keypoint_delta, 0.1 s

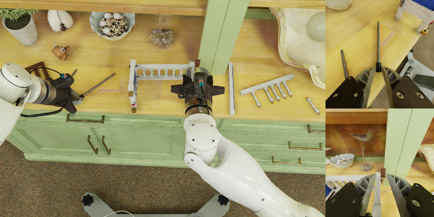R 101 878 507, 3 34 94, 100 1 -3, 23. L -282 1025 486, 39 86 32, 63 0 -77, 12. Camera 1048, 0 92 40, 100 0 0

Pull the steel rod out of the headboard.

R500500500495500500504500500 L500509500492501509508501490
